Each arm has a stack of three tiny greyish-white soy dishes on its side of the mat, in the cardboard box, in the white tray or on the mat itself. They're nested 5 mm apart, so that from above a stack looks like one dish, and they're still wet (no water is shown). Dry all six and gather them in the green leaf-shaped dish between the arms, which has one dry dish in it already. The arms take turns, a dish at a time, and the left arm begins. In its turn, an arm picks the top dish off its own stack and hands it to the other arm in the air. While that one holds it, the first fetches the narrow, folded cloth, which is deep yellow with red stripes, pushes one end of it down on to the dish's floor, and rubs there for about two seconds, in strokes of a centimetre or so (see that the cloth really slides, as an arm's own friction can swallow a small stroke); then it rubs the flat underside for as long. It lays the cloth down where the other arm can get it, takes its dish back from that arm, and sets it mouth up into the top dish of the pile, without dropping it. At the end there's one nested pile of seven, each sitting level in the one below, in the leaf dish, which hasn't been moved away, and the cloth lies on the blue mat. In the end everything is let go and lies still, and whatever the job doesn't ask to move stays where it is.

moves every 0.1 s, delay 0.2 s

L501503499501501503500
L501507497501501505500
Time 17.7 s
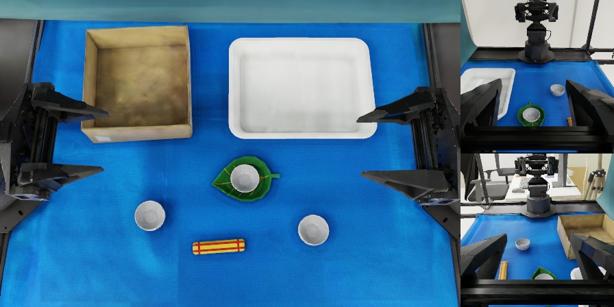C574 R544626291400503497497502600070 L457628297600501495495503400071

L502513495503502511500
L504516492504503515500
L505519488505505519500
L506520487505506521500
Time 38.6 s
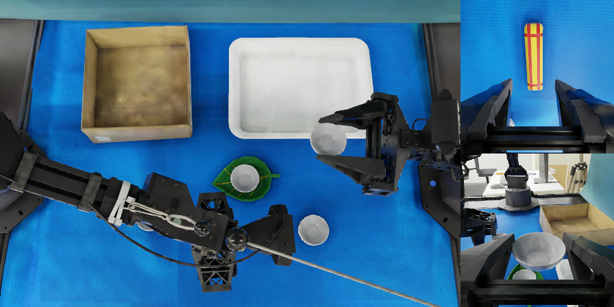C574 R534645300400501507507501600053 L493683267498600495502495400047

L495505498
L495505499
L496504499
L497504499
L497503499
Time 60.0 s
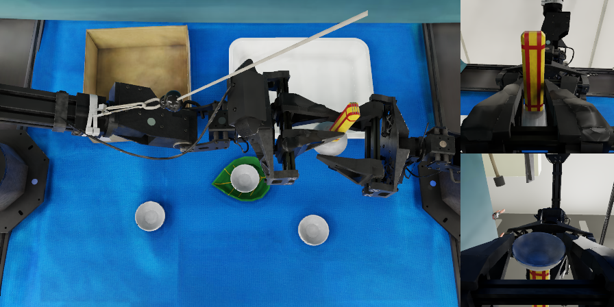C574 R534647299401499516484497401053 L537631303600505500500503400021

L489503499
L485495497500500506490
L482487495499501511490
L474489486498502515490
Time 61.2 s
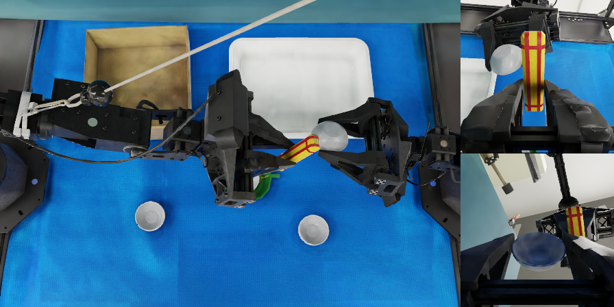C574 R534646299401500517484465408053 L520636293590542493495494400021

R499502499460500504490 L477512481498503512490
R500502499454500505490 L475515480498502513490
R500502499461500504490 L477512481498502511490
R500501499460499504490 L477513481499503511490
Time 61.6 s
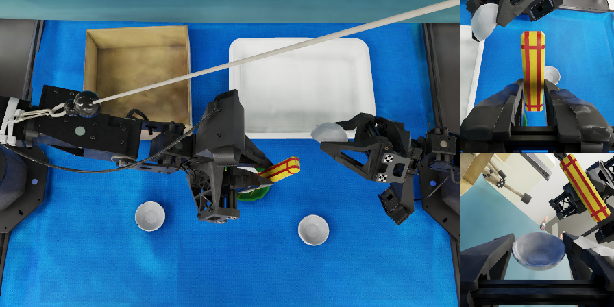C574 R534646299401502516488422438053 L513643288581558490495490401021

R499501499454499505490 L475516481498503513490
R500502500461500504490 L479512483498502511490
R500501502460501504490 L478513482499502512490
R500500502454501505490 L475515480499502514490
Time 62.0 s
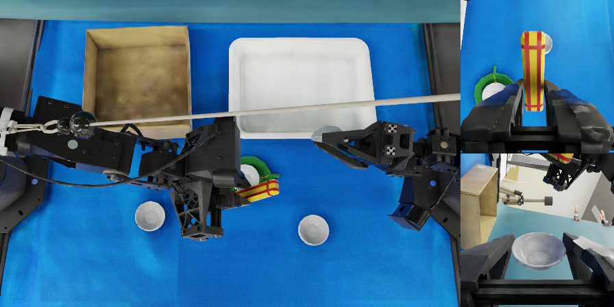C574 R534646298401504513494401487053 L505651282569571487495486401021

R500501502460501504490 L479513482499502512490
R499501502459501505490 L479519481500502513490
R499501502452501506490 L480524481501501515490
R499500502461501505490 L483520484501501512490
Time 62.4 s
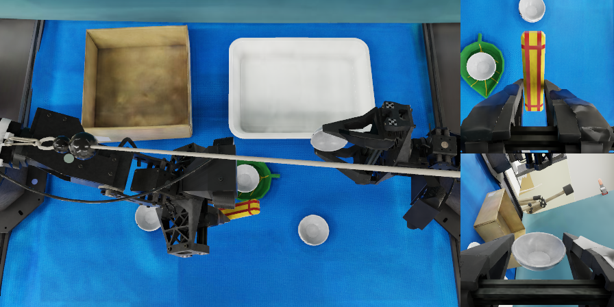C574 R534645298401505510499408538053 L497657277556581485496484401021

R499500502461501504490 L492523488502502512490
R500501502454501505490 L498528490502501513490
R499501503460501504490 L501525492502501511490
R499500503462500504490 L501526490503501512490
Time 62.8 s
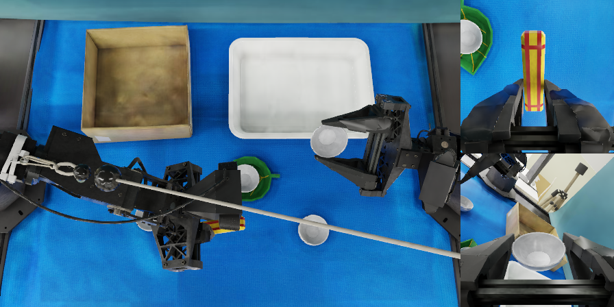C574 R535645298400504508504441581053 L492667273540591486499485401021

R499500503458501505490 L502529489503501513490
R499500502464501504490 L502525491503501511490
R499500501481500502490 L502523491503501510490
R499500501494500501490 L503521492502501509490
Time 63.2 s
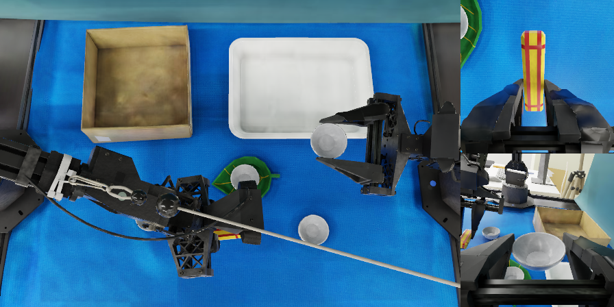C574 R535645299400502507506484598053 L491677271525596489501488401021

L503520492502501509490
R499500502 L503516492502501507490
R500501502 L503507493501501503490
L503504494501501502490
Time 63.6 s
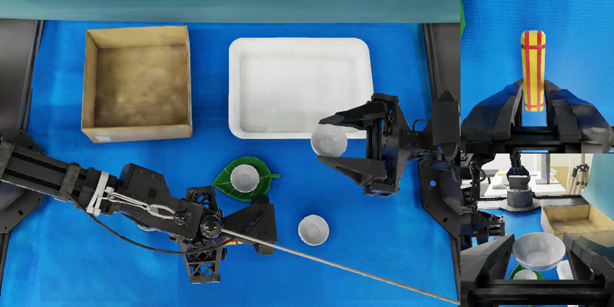C574 R535644299400501506506500600053 L491688269509599493503492400021

L504503494500501502490
L504503494501500502490
L503503494501501501490
L503502494501501501490
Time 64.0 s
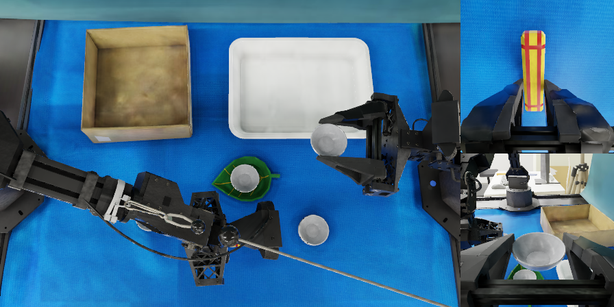C574 R535645300400501507507500600053 L491692269503600494503494400021

L503502495500501501490
L503502495500501502490
L504499495
L503497495
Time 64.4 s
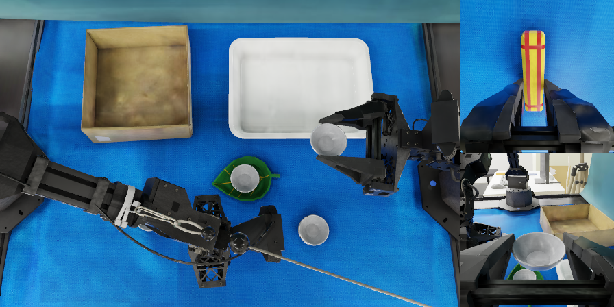C574 R535645300400501507507500600053 L491695268499600496503496400021

L503496496
L503496496
L503496496
L503496496
L503496496
L502496497
L502497498
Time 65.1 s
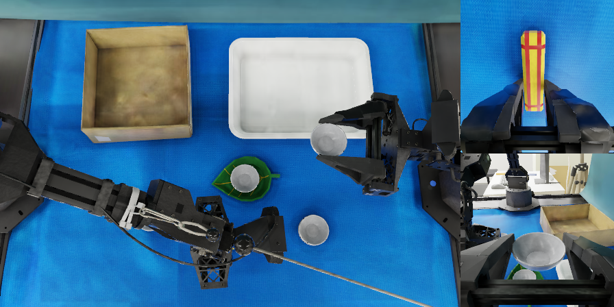C574 R535645300400501507507500600053 L491695267498600496503496400021

L501498499
L501498500
L501498500
hold
L501498500
hold
hold
hold
hold
L501498500
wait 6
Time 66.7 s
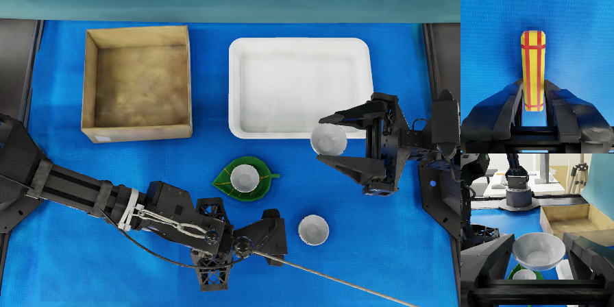C574 R535645300400501507507500600053 L492694267499600495503495400021

L500500500500500500526
L500500501500500500526
L500500500500499500521
hold
hold
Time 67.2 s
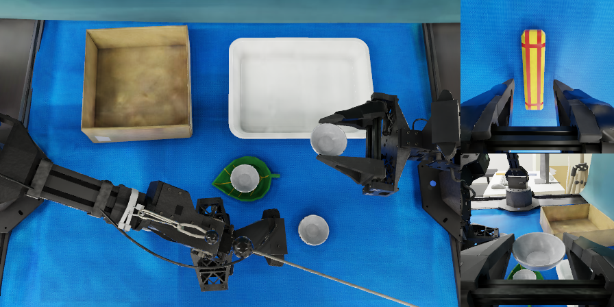C574 R535645300400501507507500600053 L492694267499600495502495400044

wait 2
L500495500
L500490501
L500479502500504500500
L501471503500508500500
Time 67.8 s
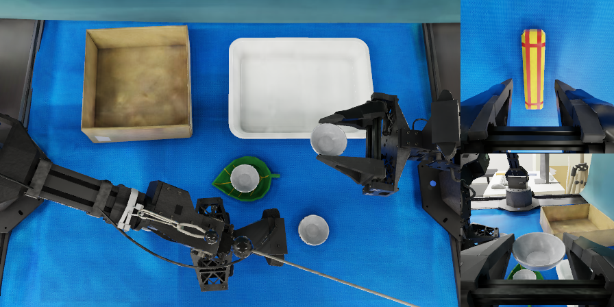C574 R535645300400501507507500600053 L492694267499600495503495400046

L502466504501515500525
L502465506501519500525
L503465508501521500514
L504465510500522500500
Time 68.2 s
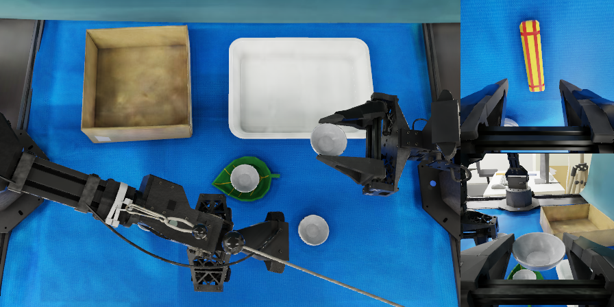C574 R535645300400501507507500600053 L492684267498600496489496401063

L504465509500522500500
L503465509500521500500
L503464509501521500500
L503464509501522501500
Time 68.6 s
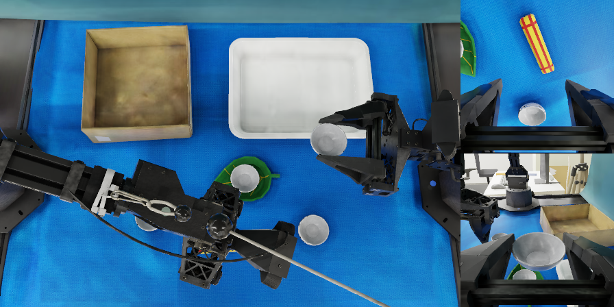C574 R535645300400501507507500600053 L494672269498600497462496408070

L503465509500522501500
L503466509500522501500
L504465510500521500500
L504466511500521500500
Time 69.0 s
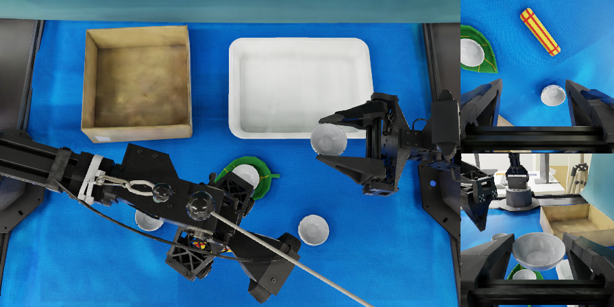C574 R535645300400501507507500600053 L496660271496600499437497422070

L506471517500521500500
L508476523500522500500
R495499499 L510481529500522500500
R491499498499499500490 L511484531500521501500
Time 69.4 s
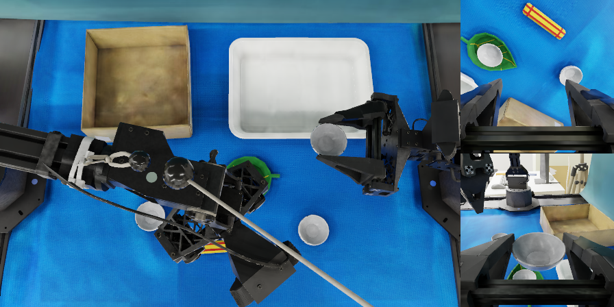C574 R535645300400501507507500600053 L498648274497600500418497444070

R477498495499498500490 L510488531500520501500
R466498492499496500490 L510492529500519502500
R469497491500496501490 L508498522500514502500
R467497491500496501490 L507500518500512503500
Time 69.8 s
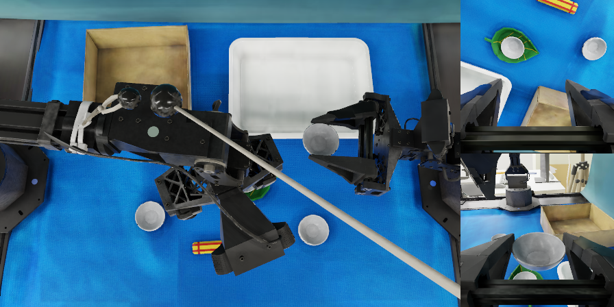C574 R530645300400502506506501600053 L502640284498600501405499468070

R463496490500496501490 L508501518500513503500
R458496489500496501490 L508501519500514503500
R471496491500497501490 L506503515500508502500
R474495491500497501490 L504506511500507502500
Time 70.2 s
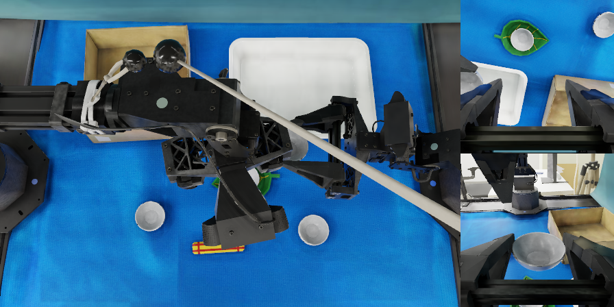C574 R518646298400502503503501600053 L504637289498600502401499486070

R474495492 L504510508500508502500
R473496492 L504510507500508502500
R477496493500498501490 L504512507500506503500
R482494493 L503511506500505503500
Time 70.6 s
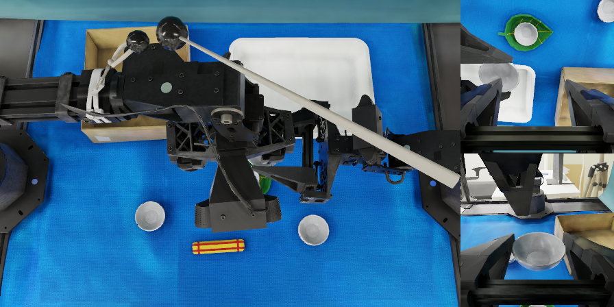C574 R508646296400502500500501600053 L505637292499600503400499497070

R485494494 L503514504500504502500
R487494494501498501490 L502515503499503502500
R489495495 L501518503499502503500
R490494496 L500518503499501503500
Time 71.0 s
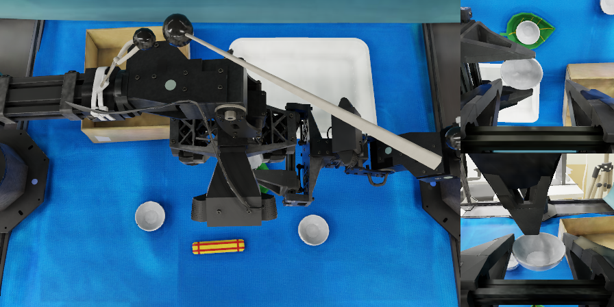C574 R502646294400502499499502600053 L506638293499600503400499503070

R492494496 L500517503500501503500
R495494496 L500517502
R497494495 L499518501499501503500
R498494496 L499516500499501503500
